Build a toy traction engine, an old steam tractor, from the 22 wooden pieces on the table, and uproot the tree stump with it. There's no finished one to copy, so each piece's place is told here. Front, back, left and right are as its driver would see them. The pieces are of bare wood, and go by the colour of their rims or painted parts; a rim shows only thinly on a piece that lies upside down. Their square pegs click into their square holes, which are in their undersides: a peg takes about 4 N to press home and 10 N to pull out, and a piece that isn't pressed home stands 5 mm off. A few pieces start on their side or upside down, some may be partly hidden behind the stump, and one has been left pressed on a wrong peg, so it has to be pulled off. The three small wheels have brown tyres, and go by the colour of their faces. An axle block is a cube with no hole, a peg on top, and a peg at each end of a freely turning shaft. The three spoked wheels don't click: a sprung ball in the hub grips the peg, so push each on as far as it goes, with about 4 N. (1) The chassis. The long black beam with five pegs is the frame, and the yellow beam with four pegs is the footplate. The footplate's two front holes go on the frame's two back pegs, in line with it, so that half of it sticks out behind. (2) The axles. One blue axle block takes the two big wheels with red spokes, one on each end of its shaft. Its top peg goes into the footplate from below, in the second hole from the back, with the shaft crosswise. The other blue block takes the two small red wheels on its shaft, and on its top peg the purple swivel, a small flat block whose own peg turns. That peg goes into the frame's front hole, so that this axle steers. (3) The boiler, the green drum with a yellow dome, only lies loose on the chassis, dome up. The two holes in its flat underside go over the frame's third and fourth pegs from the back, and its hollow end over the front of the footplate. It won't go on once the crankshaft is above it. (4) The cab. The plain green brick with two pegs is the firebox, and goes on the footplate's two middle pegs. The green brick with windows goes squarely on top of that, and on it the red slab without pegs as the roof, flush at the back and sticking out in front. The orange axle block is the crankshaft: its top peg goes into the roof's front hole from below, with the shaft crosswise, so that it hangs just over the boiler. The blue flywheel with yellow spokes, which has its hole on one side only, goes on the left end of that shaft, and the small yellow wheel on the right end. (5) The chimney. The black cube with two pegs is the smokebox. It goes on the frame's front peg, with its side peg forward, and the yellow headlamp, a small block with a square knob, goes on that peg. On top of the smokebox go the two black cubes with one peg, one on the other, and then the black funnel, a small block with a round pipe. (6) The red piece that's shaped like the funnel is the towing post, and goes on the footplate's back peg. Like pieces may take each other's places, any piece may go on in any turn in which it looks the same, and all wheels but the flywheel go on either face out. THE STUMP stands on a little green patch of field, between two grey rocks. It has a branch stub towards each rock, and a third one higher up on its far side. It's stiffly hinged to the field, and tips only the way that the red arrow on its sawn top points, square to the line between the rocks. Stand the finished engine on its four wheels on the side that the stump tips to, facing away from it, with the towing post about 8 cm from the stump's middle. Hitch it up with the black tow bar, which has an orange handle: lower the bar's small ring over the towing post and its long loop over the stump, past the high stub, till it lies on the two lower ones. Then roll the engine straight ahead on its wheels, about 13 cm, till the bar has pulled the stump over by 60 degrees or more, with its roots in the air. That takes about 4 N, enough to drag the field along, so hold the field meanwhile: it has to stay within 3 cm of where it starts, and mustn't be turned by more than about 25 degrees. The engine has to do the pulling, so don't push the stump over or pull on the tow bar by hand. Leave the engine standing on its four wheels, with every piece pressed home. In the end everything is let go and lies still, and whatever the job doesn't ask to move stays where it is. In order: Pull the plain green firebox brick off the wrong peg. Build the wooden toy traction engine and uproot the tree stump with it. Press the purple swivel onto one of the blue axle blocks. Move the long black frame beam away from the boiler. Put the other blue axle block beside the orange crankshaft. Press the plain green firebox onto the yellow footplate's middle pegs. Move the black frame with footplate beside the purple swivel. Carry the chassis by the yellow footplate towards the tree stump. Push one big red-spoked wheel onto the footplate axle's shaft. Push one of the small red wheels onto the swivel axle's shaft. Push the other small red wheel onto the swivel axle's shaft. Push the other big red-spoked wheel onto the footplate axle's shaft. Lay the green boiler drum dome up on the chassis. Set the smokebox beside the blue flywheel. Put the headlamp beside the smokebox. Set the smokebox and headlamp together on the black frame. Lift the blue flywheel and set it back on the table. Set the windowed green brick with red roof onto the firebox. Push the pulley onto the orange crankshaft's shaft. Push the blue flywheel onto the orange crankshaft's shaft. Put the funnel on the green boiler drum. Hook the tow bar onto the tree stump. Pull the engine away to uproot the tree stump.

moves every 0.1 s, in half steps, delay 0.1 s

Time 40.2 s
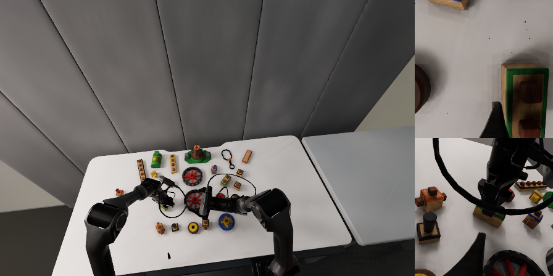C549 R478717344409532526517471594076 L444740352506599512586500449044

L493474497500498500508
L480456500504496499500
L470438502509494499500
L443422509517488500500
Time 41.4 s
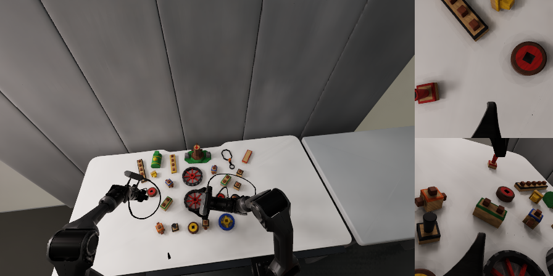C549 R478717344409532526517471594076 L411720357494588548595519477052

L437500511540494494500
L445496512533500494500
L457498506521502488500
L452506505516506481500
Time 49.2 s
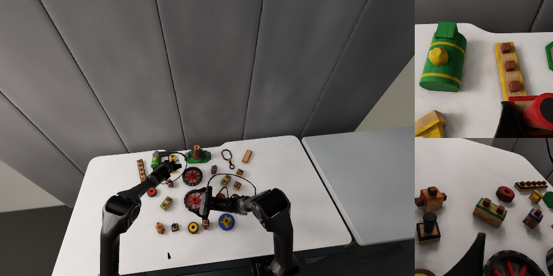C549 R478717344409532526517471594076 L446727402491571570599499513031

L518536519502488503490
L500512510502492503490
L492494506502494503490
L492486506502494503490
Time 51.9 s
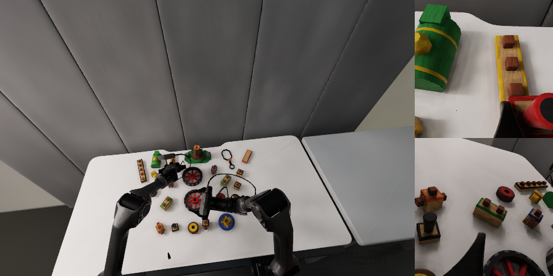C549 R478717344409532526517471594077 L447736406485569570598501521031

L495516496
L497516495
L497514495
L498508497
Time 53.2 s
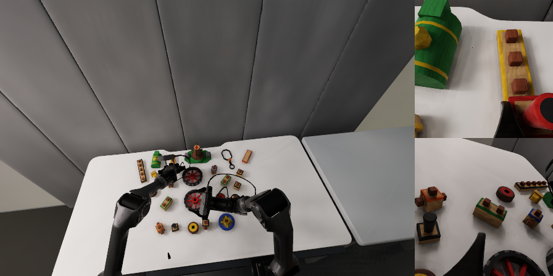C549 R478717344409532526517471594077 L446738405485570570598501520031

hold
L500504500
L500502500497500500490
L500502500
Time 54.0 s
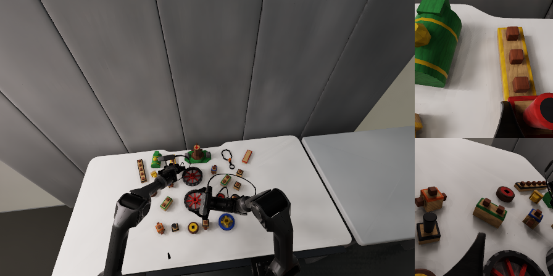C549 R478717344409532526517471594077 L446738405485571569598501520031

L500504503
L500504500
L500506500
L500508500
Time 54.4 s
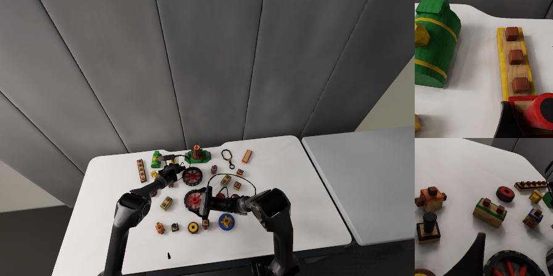C549 R478717344409532526517471594077 L446739405485571569598501520031

L500508500
L497508500
L497508500
hold
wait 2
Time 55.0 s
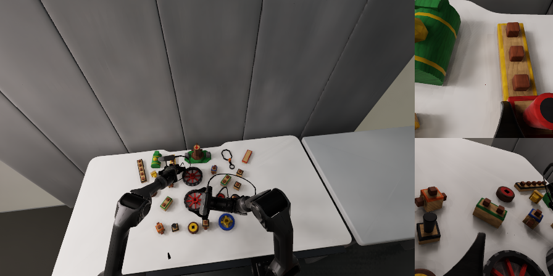C549 R478717344409532526517471594077 L446740405485571568598501520031

L499504498
L498510497
L499514496500502500490
L499518496
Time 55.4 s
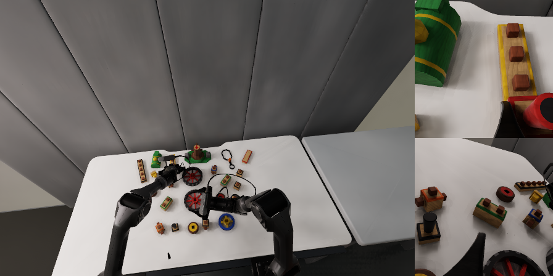C549 R478717344409532526517471594077 L446740405485571569598501520031

L500518493
L500516493
L500516493
L499516491
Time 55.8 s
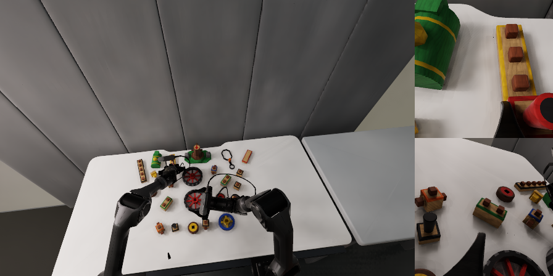C549 R478717344409532526517471594077 L446740406486570570598500519031

L499516491
L499516491
L500514493
L500514493
L500512493
L500512493
L500512493
L499510496
L499508496
L500506497
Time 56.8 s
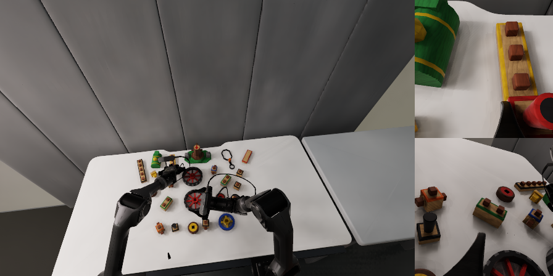C549 R478717344409532526517471594077 L446741405486570570598500519031

L500504497
hold
hold
hold
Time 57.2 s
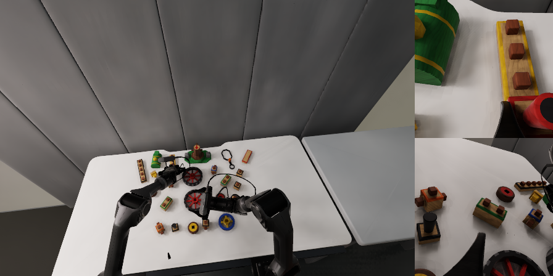C549 R478717344409532526517471594077 L446741405486571569598501519031

L500480500
L500462500
L499454498
L497446500
L486406488
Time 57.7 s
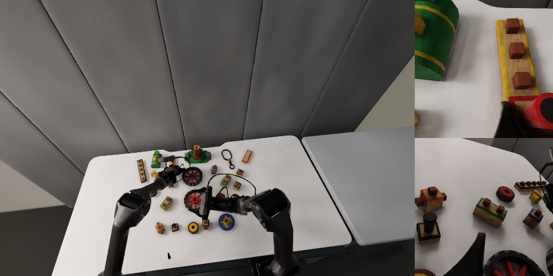C549 R478717344409532526517471594077 L446741404487573568598501518031

L474366477507498500490
L454342449505496497490
L440328430504496495490
L425344409503498490490
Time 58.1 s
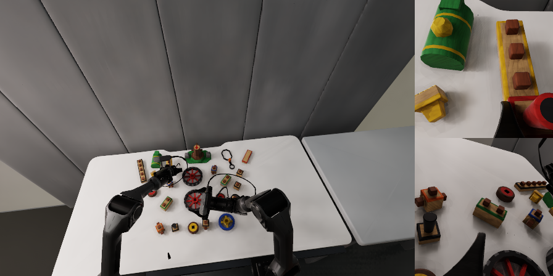C549 R478717344409532526517471594077 L442729395487575565598501518031

L417370394501500487490
L412406383502506482490
L412430381508510477490
L428450402523512477490
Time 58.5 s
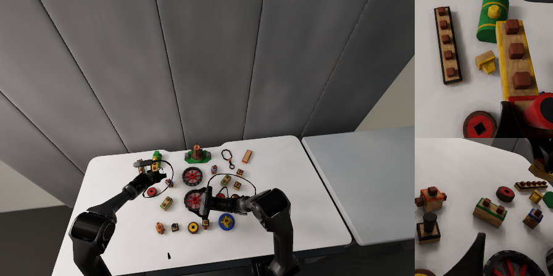C549 R478717344409532526517471594077 L427715374492580559598496519031

L438464424537510479490
L453474445543504489490
L471466477539496499490
L470470479540488511490
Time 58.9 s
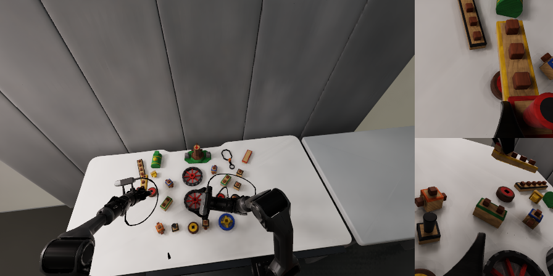C549 R478717344409532526517471594077 L417718356502576565597483516031

L454502456527474525490
L432538426517464534490
L432564428503464532490
L445572451496472525490
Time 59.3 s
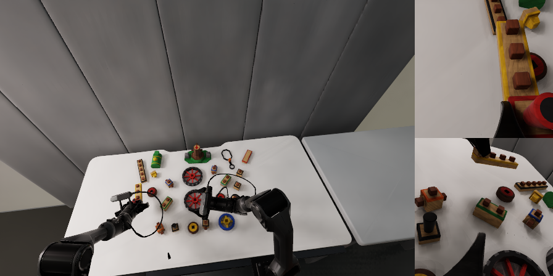C549 R478717344409532526517471594077 L411726345487571569596492527031

L472546488500486514490
L487520509507494507490
L496508522511496502490
L503508528513500501490
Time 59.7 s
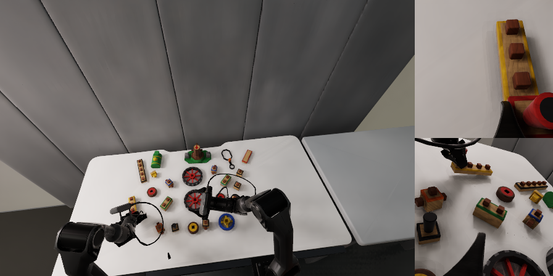C549 R478717344409532526517471594077 L405738337474574562593502536031

L504498527513502501490
L505486528513502501490
L506482523510502500490
L507482520509502499490
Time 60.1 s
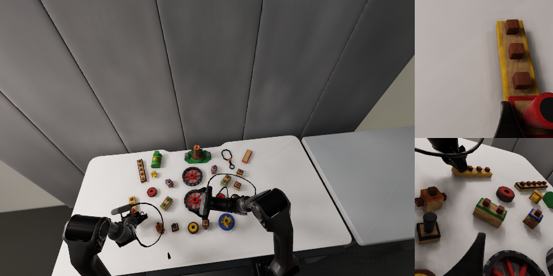C549 R478717344409532526517471594077 L405741338473573563593502537031

L505482521509502499490
L505484521507502500490
L504484519507502500490
L503484518507502500490
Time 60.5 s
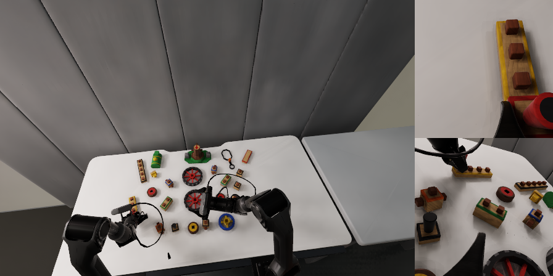C549 R478717344409532526517471594077 L405741338474573564593502536031

L503486515507502500490
L502488513
L500490510
L500492507
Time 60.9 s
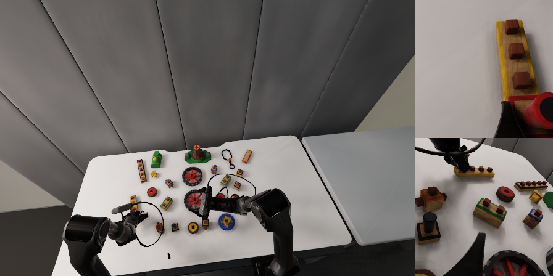C549 R478717344409532526517471594077 L406740340475572565594501535031

L498496504
hold
hold
hold
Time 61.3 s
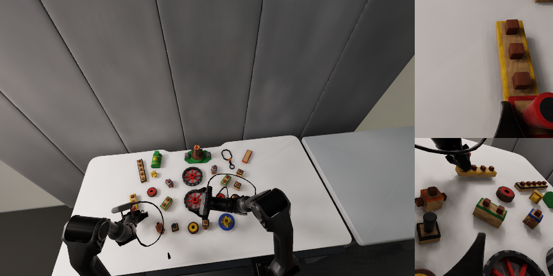C549 R478717344409532526517471594077 L406739340475571566594500535031

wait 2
L500504500
L503510500
L503514500
L503518500
L504516499
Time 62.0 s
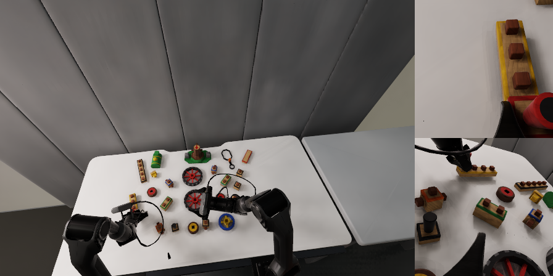C549 R478717344409532526517471594077 L405739341474570567593500536031

L504512499
L503508498
L505508497
L505508497498502501515
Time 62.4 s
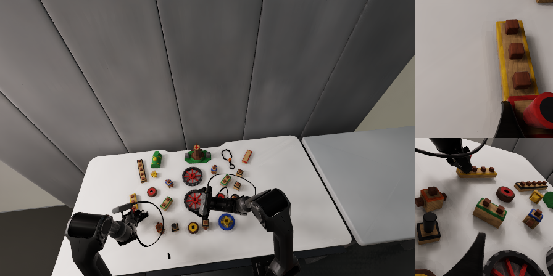C549 R478717344409532526517471594077 L405740341474570567593500536031

L503508498498502501515
L502506496498502501513
L502506496
L502504496
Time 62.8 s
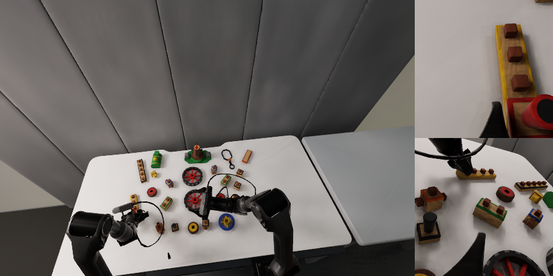C549 R478717344409532526517471594077 L406740341474570567594500535045

L500504497
L500502497
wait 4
R530512508487524495500 L504488485
R560524519473550490500 L507476473
R581534528455578488477 L509468464497500500500
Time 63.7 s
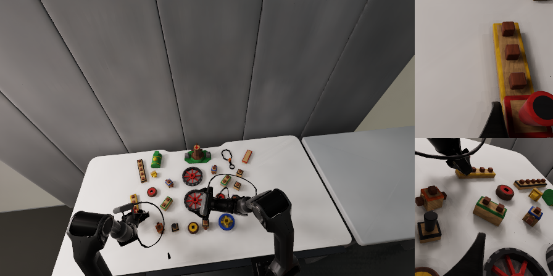C549 R480717344411534530522473594077 L407740341475570567594500534045

R588536533440596489477 L507470461
R584534531430604498487 L505482472
R581532528426606506500 L500492483
R577534521421604517500 L499498491
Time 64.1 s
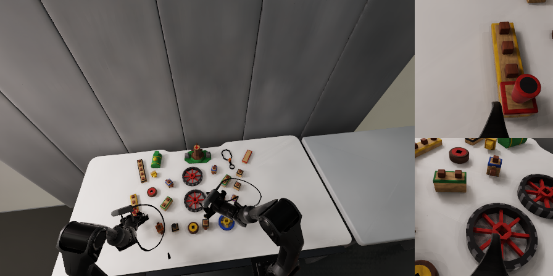C549 R493722349436552557565498576054 L408736336475570567594501535045

R572534515420600525500 L500498493
R562526515420596535500 L498498494
R554522510420592540500 L498498494
R551520510420592540500 L499500496
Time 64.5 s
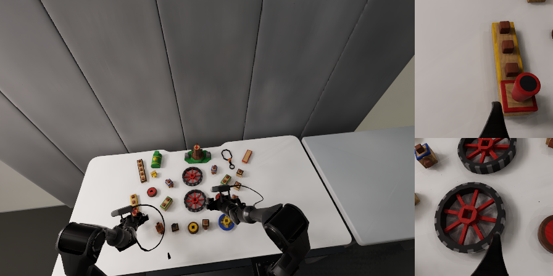C549 R505727352462572558592531522053 L408736336475570567594501534045

R549520507421592537500 L499500496
R547518504423594537500
R546520502426598538500
R546524499429600541500
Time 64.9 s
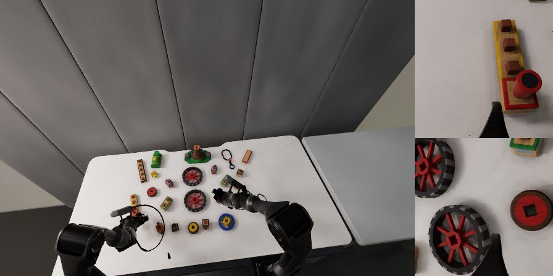C549 R513729354473586543578546458053 L408735335475571566594501535045

R546526499431600544500
R547526501436598551500
R547524504437596557500
R555524508442594566500
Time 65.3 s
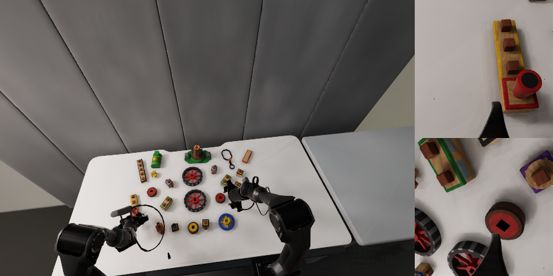C549 R523732355471592527527535410053 L408735335475571566594501535045

R558522513447590570500
R558522513459570563500
R556522509469554556500
R530516501482530537500
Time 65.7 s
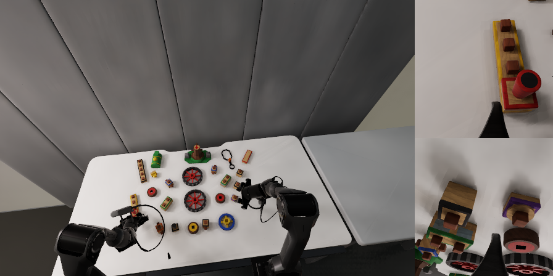C549 R535736358453585523471510405053 L408735335475571566594501535045

R508508497491512521500
R493504493495502511500
R487502492496498508500
R487504492496498508500
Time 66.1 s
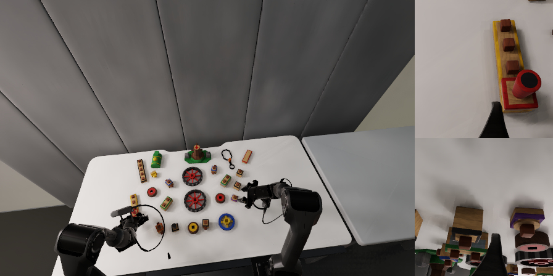C549 R539737359447581525461503408053 L408735335475571566594500535045

R489504491496498508500
R490502493496498505500
R495502496
hold
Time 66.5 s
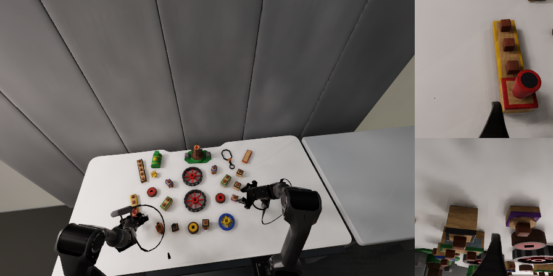C549 R537737358445580524461501408053 L408735335475571566594500535045

hold
hold
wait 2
R488512504
R477524509502498499500
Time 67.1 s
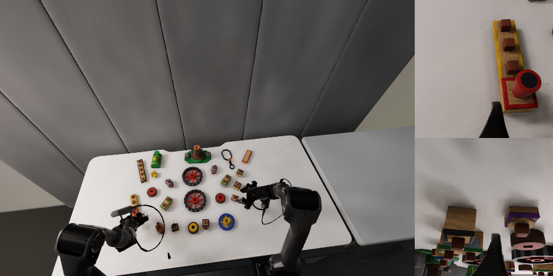C549 R537738358444580523461500408053 L408735335475571566594500535045

R470536514
R470542519
R476536522
R483528522505500497500
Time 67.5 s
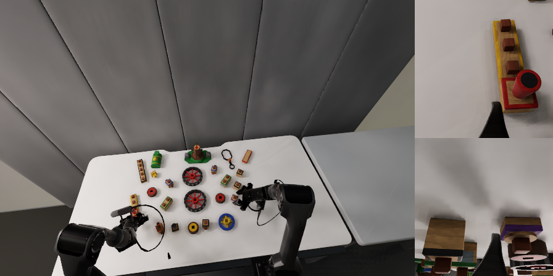C549 R532743358443580521462497408053 L408735335475571566594500535045

R494514519505500497500
R499506516505500497500
R502502513505500497500
R504502512
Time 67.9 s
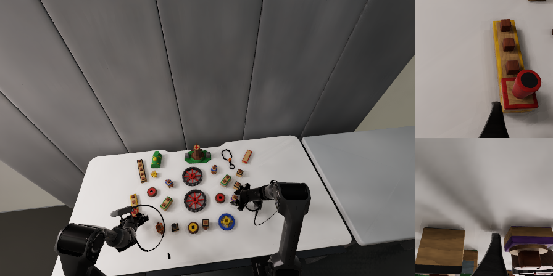C549 R530746359443579522462498408053 L408735335475571566594500535045

R505502511
R504502509
R503502508502500496460
R502500506503500498460
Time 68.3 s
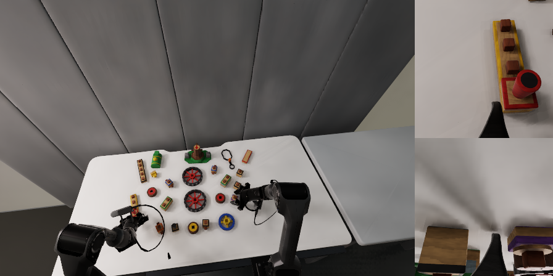C549 R530746360444580523462499408046 L408735335475571566594500535045

R502500503502500499461
R500500500500500500470
R502500499500500500470
R502500499500500500470
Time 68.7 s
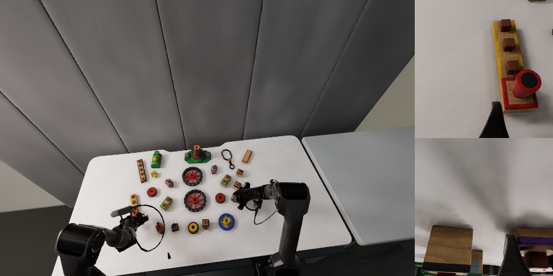C549 R530746361444580523462500408031 L408735335475571566594500535045

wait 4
R499482498
R499462498
R491438509519466492490
R484418519539432482490
R477422526553404474490
R474432526555392471490
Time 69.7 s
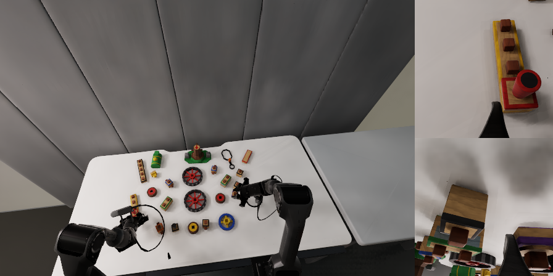C549 R530738363445581521481513403031 L408735335475571566594500535045

R473446524554388469490
R476454525553388467490
R477462523551388468490
R479470522550390467490
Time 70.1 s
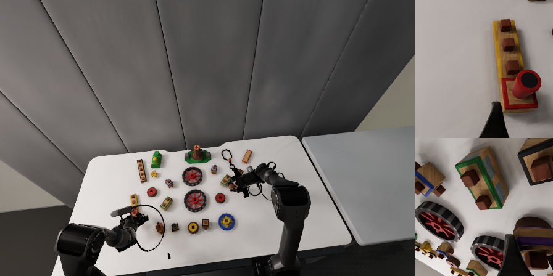C549 R525730369448584514544540420031 L408735335475571566594500535045

R479478522547388466490
R480480524546388465490
R481482526545388463490
R483482527545388463490
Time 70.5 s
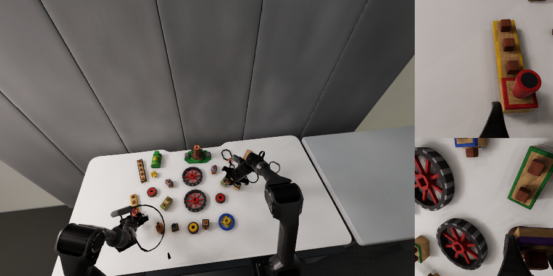C549 R521726374457590508586544474031 L408735335475571566594500535045

R484484529542388463490
R485486530542388463490
R485488530541388461490
R486488532541388458490
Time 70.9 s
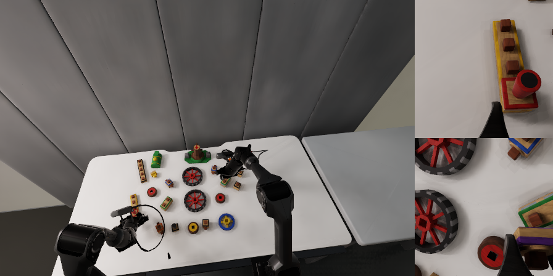C549 R517724379470595508588525541031 L408735335475571566594500535045

R486488535539388455490
R485488538538390453490
R483490539537390452490
R485490540536390450490
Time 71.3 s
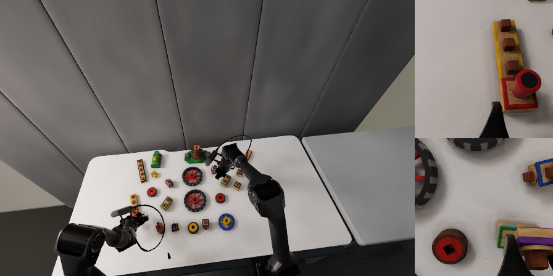C549 R513723384485598515547494588031 L408735335475571566594500535045

R483492542533392447490
R479490547534392444490
R479492550534394441490
R477492551533394440490
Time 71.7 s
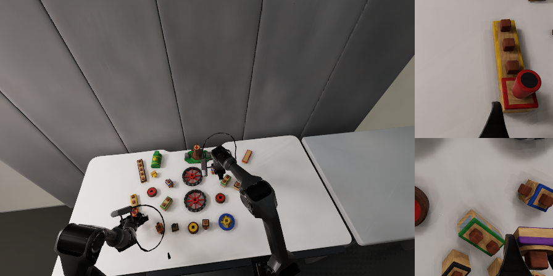C549 R510724389500597526482475595031 L408735335475571566594500535045

R476496552532396435490
R476500552531398434490
R473510551530400429490
R473522549528402426490
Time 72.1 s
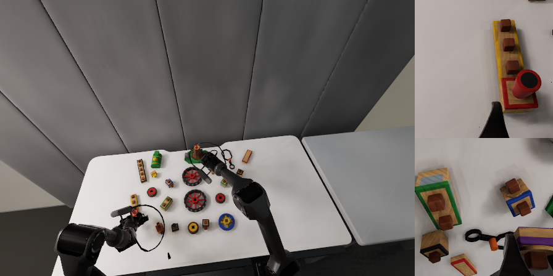C549 R506726397511589544425479562031 L408735335475571566594500535045

R487532536520432446490
R500536527512462469490
R503520515506484488490
R505504511504494495490
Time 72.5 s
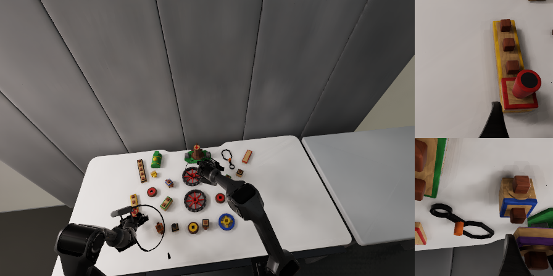C549 R504732401515581557404499528031 L408735335475571566594500535045

R506496508
R505494507
R505494507
R505492507
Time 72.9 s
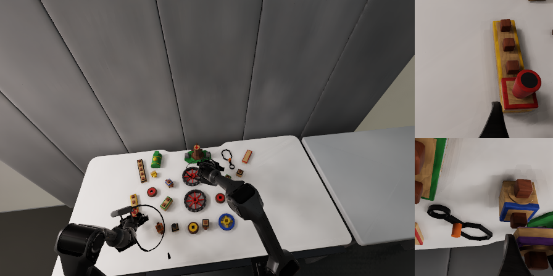C549 R503733401515580558403500526031 L408735335475571566594500535045

R505494507
R503494505
R502496503
R500496503
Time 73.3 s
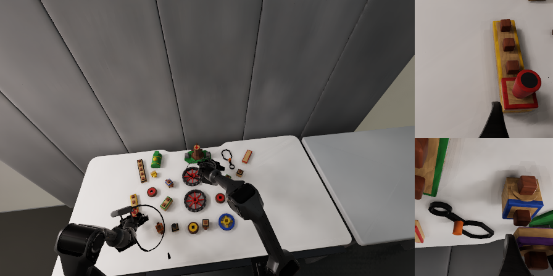C549 R504733402516580558403500526031 L408735335475571566594500535045

hold
R498496501
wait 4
R502500503
R505504504500502503490
R506506505
R508510504
R504512502
